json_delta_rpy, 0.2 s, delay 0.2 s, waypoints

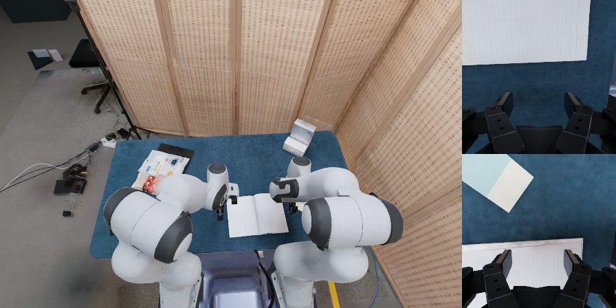R 298 -268 90, -18 -1 -98, -98 -5 18, 60. L 277 69 91, -16 0 -99, -99 -4 16, 60. Camera -169 29 1227, 57 -2 -82, -3 -100 0

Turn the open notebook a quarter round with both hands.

{"right": {"position": {"x": 1.0, "y": -5.9, "z": -6.9}, "rotation": {"roll": -0.1, "pitch": 0.0, "yaw": 0.8}, "grip": 0.71}, "left": {"position": {"x": 1.7, "y": -8.1, "z": -6.3}, "rotation": {"roll": -0.3, "pitch": 0.6, "yaw": 1.0}, "grip": 0.71}}
